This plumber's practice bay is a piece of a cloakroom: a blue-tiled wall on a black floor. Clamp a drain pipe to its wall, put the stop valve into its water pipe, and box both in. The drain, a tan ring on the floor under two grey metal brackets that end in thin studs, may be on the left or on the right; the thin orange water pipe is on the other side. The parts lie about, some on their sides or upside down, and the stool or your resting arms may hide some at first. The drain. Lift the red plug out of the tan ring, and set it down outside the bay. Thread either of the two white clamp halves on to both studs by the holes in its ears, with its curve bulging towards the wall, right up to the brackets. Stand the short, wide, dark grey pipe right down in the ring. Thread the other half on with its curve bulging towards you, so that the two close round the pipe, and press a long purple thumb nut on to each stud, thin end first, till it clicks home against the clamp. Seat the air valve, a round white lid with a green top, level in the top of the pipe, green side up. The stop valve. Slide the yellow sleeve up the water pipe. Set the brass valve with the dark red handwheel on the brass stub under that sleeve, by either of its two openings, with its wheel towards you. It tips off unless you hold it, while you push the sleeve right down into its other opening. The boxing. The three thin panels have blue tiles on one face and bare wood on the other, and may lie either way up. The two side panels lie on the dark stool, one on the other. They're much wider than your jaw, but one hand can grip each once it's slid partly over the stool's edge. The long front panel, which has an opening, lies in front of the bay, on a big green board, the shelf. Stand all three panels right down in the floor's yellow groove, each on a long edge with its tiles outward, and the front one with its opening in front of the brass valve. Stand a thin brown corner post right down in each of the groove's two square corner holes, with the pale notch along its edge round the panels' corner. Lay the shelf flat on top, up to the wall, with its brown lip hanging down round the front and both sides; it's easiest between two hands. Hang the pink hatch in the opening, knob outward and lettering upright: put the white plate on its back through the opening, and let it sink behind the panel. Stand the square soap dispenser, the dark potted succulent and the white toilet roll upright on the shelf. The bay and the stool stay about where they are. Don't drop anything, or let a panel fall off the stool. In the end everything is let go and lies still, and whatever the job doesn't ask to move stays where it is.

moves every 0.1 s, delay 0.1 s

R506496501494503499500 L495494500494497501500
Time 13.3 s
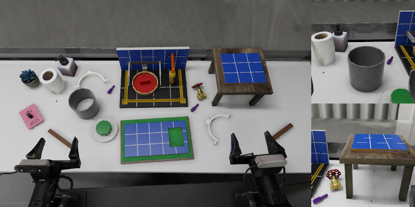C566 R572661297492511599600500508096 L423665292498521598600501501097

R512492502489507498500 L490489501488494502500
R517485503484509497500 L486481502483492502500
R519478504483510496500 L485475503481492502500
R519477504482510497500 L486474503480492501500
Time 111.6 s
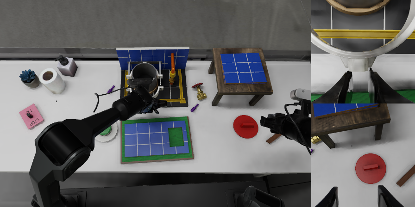C566 R585643302502581559599508486036 L487695333500595530600499503017

R515501503499500494500 L499498501
R516501503499500494500
R516501503500500493500
R513501505500500495500
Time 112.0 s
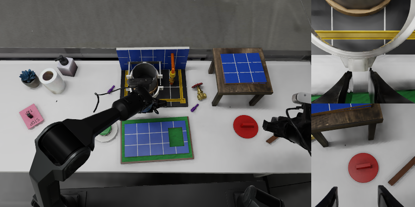C566 R587642300506580560599503486036 L487695333499595531600500502017

R511502507499500497500
R510503509
R510503509
R510502510
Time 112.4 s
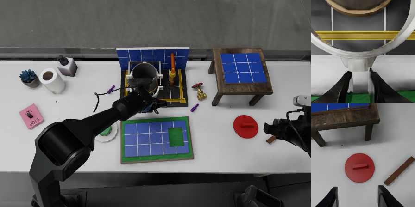C566 R587642298508579561599500487036 L487695333499595531600500502017

R510502510
R509502510
R508500508
R505499506
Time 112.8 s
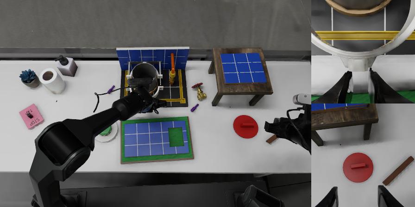C566 R589643300508580559599500487036 L487695333499595531600500502017

R502498503
R501498501
hold
hold
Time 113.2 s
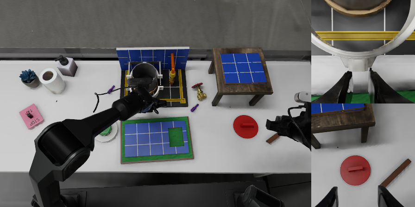C566 R590642301509580560599499486036 L487695333499595531600500502017

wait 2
L500500502501500500490
L500500505
L500500504
L501500503
L500501504
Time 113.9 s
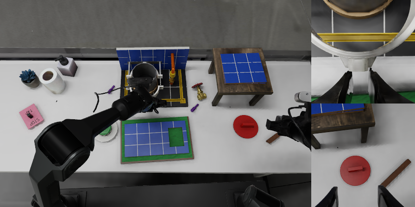C566 R590642301509579560599499486036 L487694334499595532600500502017

L500501505
L500501506
L500502506
L499504506
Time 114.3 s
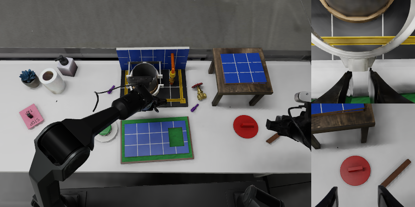C566 R590642301509579560599499486036 L487693335500595533600500502017

L499505505
L499505507
L499504510500499499490
L499503510
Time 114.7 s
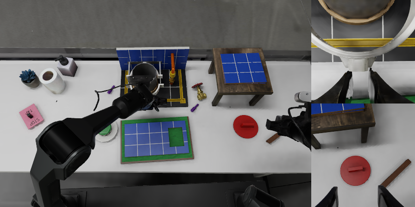C566 R590642301509579560599499486036 L487693336499595532600500502017

L499502512
L501501512
L501501510
L501501510
